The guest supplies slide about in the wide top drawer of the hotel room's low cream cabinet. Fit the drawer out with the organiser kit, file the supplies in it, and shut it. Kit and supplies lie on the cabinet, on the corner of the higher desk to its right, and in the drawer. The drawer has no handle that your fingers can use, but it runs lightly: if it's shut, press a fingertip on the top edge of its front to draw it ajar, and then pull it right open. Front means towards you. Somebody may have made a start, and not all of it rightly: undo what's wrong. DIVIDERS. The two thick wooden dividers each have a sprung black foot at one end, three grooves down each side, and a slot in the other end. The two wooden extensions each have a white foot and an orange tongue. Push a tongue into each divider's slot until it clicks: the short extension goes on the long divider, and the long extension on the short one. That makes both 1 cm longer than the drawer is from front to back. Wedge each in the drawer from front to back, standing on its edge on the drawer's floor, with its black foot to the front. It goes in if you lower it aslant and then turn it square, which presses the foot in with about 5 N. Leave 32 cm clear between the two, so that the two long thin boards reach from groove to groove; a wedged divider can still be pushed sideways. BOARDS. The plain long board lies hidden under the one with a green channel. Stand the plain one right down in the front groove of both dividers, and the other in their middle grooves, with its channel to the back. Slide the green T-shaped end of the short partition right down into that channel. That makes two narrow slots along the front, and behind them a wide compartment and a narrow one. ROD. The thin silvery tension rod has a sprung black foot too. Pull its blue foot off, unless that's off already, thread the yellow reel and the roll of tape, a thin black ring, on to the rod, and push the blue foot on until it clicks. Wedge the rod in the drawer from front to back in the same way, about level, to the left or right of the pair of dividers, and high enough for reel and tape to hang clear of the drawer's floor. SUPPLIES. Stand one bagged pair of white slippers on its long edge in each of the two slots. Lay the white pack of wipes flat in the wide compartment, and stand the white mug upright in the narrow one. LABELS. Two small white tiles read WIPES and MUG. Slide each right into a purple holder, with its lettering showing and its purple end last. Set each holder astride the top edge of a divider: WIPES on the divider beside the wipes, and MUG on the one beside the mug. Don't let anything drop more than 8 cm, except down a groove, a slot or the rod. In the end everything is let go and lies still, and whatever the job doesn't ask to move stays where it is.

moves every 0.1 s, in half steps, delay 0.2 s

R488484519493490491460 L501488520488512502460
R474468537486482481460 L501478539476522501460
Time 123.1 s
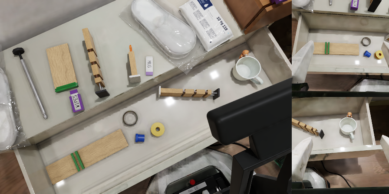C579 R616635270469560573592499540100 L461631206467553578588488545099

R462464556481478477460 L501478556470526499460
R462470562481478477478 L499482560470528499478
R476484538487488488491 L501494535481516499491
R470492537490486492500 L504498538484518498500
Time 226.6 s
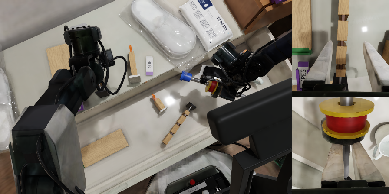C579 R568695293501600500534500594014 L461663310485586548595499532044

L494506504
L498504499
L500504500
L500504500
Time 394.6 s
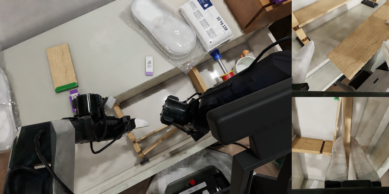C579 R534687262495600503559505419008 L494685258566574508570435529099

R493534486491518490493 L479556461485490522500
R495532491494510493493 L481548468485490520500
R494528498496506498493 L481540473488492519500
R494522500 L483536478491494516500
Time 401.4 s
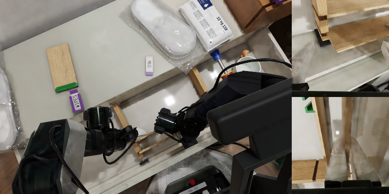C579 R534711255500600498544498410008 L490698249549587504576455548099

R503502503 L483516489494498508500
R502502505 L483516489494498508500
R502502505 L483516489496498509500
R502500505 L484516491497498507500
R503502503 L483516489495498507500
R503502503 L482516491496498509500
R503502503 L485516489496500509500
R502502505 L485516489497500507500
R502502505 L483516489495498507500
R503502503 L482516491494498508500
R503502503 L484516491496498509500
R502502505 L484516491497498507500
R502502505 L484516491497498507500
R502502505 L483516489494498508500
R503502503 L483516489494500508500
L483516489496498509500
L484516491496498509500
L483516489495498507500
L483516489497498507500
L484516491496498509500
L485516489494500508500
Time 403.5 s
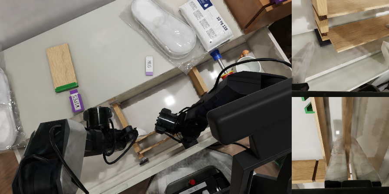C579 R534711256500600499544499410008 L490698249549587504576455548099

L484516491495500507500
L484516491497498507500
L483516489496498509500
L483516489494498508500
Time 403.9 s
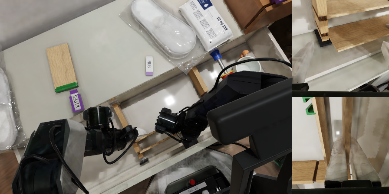C579 R534711256500600499544499410008 L490698249549587504576455548099

L483516489494498508500
L484516491497498507500
R500506500 L484516491497498507500
R500512500 L483516489496498509500
R500516500 L483516489496500509500
R498518499 L485516489495498507500
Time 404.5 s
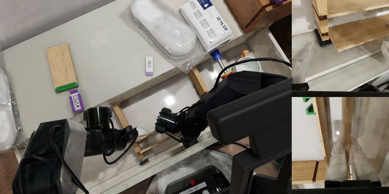C579 R534711256500600499545499410008 L490698249549587504576455548099

R498516499 L484516491494498508500
R496516500 L482516491496498509500
R496516500 L484516491497498507500
R496516500 L485516489495498507500
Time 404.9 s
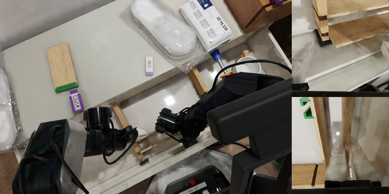C579 R534715256501600499545499411008 L490698249549587504576455548099

R497516501 L483516489494498508500
R498516499 L483516489496498509500
R496516498 L482516491496498509500
R496516498 L483516489494498508500
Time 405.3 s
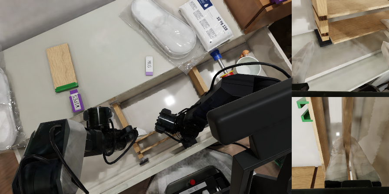C579 R535718256501600499545499411008 L490698249549587504576455548099

R496516500 L485516489495498507500
R498516499 L484516491497498507500
R496510500 L482516491496500509500
R496504500 L482516491494500508500
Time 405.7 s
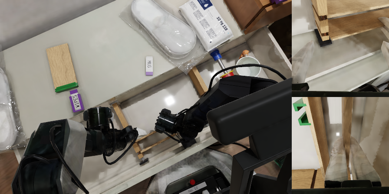C579 R534720256501600499545499411008 L491698249549587504576455548099

L484516491494498508500
L484516491497498507500
L485516489497498507500
L483516489494498508500
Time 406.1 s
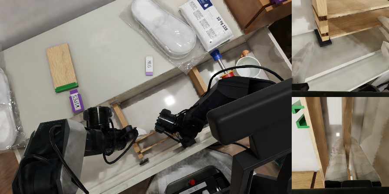C579 R534721256501600499544499410008 L490698249549587504576455548099

L483516489496498509500
L482516491496498509500
L483516489495498507500
L485516489495500507500
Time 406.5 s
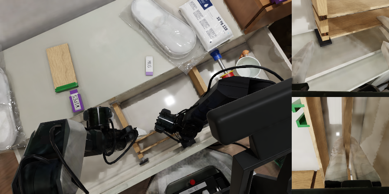C579 R534721256500600499545499410008 L490698249549587504576455548099

L484516491496500509500
L484516491496498509500
L484516491497498507500
L484516491497498507500
L483516489494498508500
L483516489494498508500
L483516489496498509500
L482516491496498509500
L483516489495500507500
L485516489495500507500
L484516491496498509500
L484516491496498509500
L482516491497498507500
L483516489495498507500
L483516489494498508500
R500500500500500500514 L474536470499502508460
R501500498500500500513 L463556453502504505460
R500500500500500500509 L460564440498502506460
R501470503 L460562440497502507460
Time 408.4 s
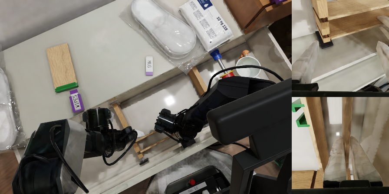C579 R534721256500600499545499410019 L489701247550586506577453544065

R500442506500498500500 L462558445500502506460
R495432507 L464552451498502506464
R492440525506488500500 L478562465495500507480
R496446542512478496500 L490572483495498507500
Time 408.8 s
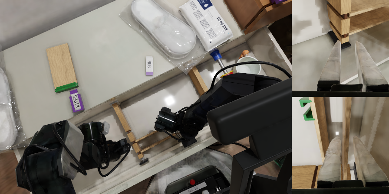C579 R533713257499600499545499411019 L485710239551586507578451540003

R498464532510486497500 L493558486495498507500
R490464541511486500540 L496554490495498507500
R494462552514474497540 L497558497497498507500
R493468545512480498540 L496552494497500507500
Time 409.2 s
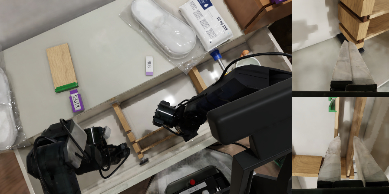C579 R532705263500600505555504416027 L485718238551586507577451540000

R490464550513482501540 L493534486495500507500
R492462557516476498533 L487520488495498507500
R494470545513484499517 L484514491497498507500
R491468548513482499505 L485514489496498509500
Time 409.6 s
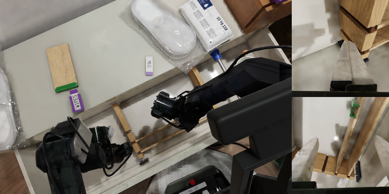C579 R530699273500599514569510428088 L487724238552585507577450540000

R491464555516472498500 L483514489496498509500
R493472543513484499500 L485512489497498507500
R491468548514484502500 L485514489495498507500
R489466554518472499500 L484514487494498508500
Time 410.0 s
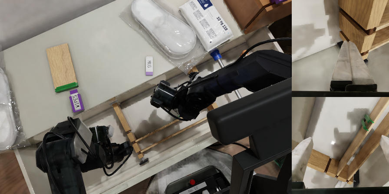C579 R528691283497597524580517442098 L487724239552585507577450540000

R494476541512484498500 L483514489496498509500
R495474543513484499500 L484514487497500507500
R491470555519472497500 L485514485494500508500
R489466563520472498500 L484514487494498508500
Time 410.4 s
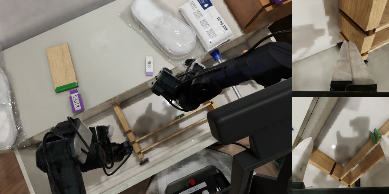C579 R525686292493594533589521459098 L487724239551585507577450540000

R490464567520472499500 L484514487494498508500
R489468565520470499500 L484514487495498507500
R492474562520472499500 L484514487495498507500
R491478559519472497500 L484514487496498509500
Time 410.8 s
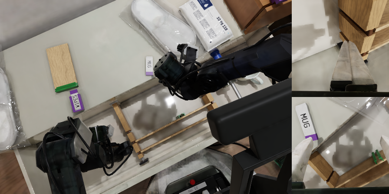C579 R523680303486589543595523481098 L487724239551585507577450540000

R491480559519470497500 L484512487496498509500
R490482561520470499500 L485512485494498508500
R491480563520472499500 L484514487494498508500
R492486562520470498500 L484514487495500507500
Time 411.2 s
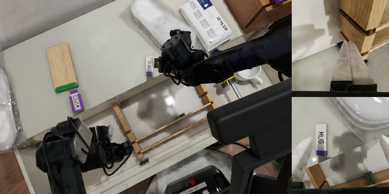C579 R519674317475582551597522511098 L487724239551585507577450540000

R490490561520470499500 L484514487495500507500
R492494562520472499500 L484514487494498508500
R494498562520472498500 L484514487496498509500
R493508560519470497500 L484514487497498507500
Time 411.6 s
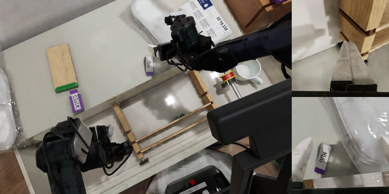C579 R517671328464576555592519534098 L487724239551585507577450540000

R494512558519470497500 L485514485495498507500
R496514557519474497500 L485512485494498508500
R497514550514478497500 L484512487494498508500
R497514540512482498500 L485514485495498507500
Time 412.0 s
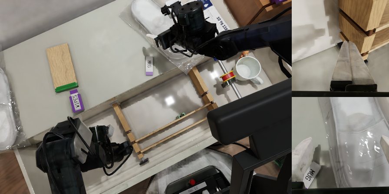C579 R514671341451568555581510558098 L487724239551585507577450540000

R500510522505490498500 L484514487495498507500
R500512515503492497500 L484514487494498508500
R499512517505490498500 L486512488496500509500
R501514518505490498500 L484514487496498509500
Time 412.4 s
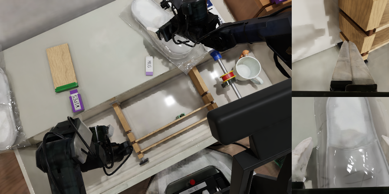C579 R513672346446565554574506567098 L487724239551585507577450540000

R503516514505492498500 L484514487495498507500
R501514513505494498500 L485514485495498507500
R499512513503492497500 L484514487496498509500
R501512513503492499500 L484512487496500509500
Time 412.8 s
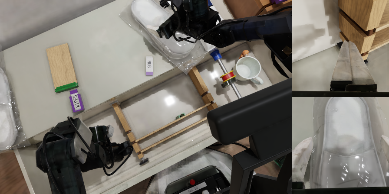C579 R513673349443563553570503571098 L487724239551585507577450540000

R502510512 L484512487495498507500
R502510505 L485514485495498507500
R501508498 L484514487494498508500
R502508496 L484514487494498508500
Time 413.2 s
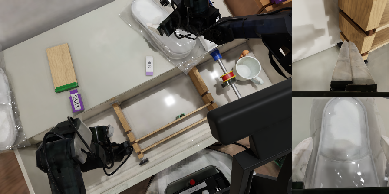C579 R512673352441562553568502573098 L487724239551585507577450540000

R502508496 L484514487497500507500
R502508496 L484514487495498507500
R502506496 L484514487494498508500
R502508496 L484514487496498509500
R502506496 L484512487497498507500
R502506496 L485512485495498507500
R502508496 L484514487494498508500
R502506496 L484514487494500508500
R502506496 L484514487495498507500
R502506496 L484514487495498507500
R502506496 L484514487496498509500
R503508497 L483514489496498509500
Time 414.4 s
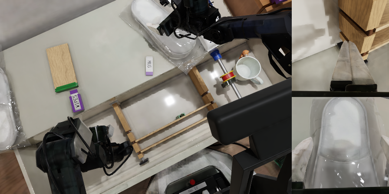C579 R512674352441562553568502573098 L487724239551585507577450540000

R501506498 L484512487495498507500
L485512485495498507500
L484514487494498508500
L484514487494500508500
L484514487494498508500
L484514487497498507500
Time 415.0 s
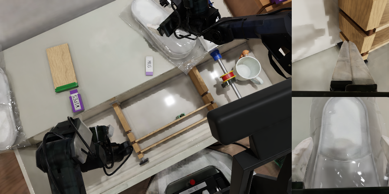C579 R512674352442562552568502574098 L487724239551585507577450540000

L484514487497498507500
L484514487494498508500
L484512487494500508500
L484512487495500507500
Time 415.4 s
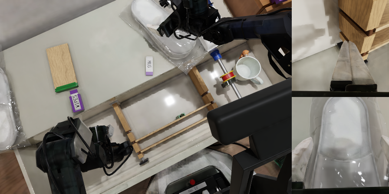C579 R512674352442562552568502574098 L487724239551585507577450540000

L484514487497498507500
L483514489496498509500
L484514487494498508500
L485514485495498507500
L484514487497498507500
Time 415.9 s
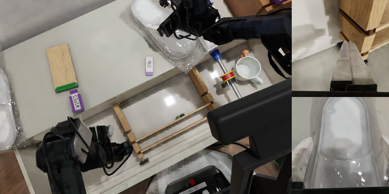C579 R512674352442562552568502574098 L487724239551585507577450540000

L489514489497498507500
L495514491495498507500
L494512489495500507500
L495514491497500507500
L496514494497498507500
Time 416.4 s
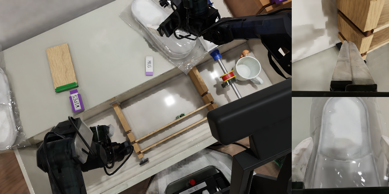C579 R512674352442562552568502574098 L488724240552585508577450540000

L495514491495498507500
L494516493497498507500
L498516495498500506500
L498514495498500506500
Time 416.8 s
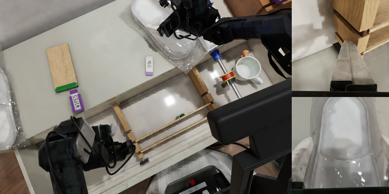C579 R512674352442562552568502574098 L489724240552585507577450540000

L494514493498500506500
L494512493498500506500
L494512493498500506500
L494512493498500506500
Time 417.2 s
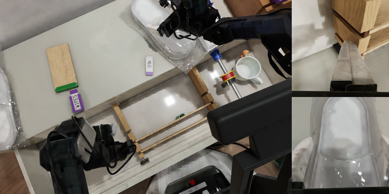C579 R512674352442562552568502574098 L490724240552585507577450540000

L495512491498500506500
L494512493498500506500
L494510493
L494510493
L494510493
L494510493
L494510493
L493506495
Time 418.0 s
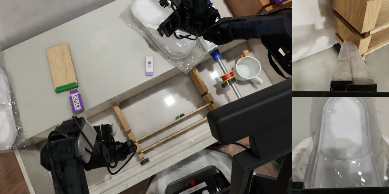C579 R512674352442562552568502574098 L490724240551586507577451540000

L493504497
L494502498
L494502498
L494502498
L494502498
L494502498
L494502498
L496502498
